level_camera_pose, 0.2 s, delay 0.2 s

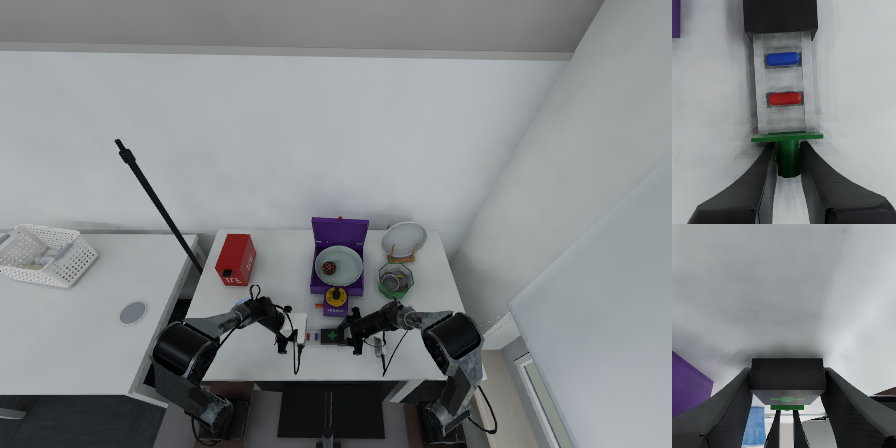R 36 913 316, -64 76 1, -1 1 -100, 46. L -119 918 313, 35 94 0, 0 0 -100, 15. Camera 934, 1 75 66, 100 -2 0
R509728329436576501499501400046 L470730328535594500500500400015

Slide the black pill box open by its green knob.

R509728329436577500500501400042 L469730328536593500501500400009
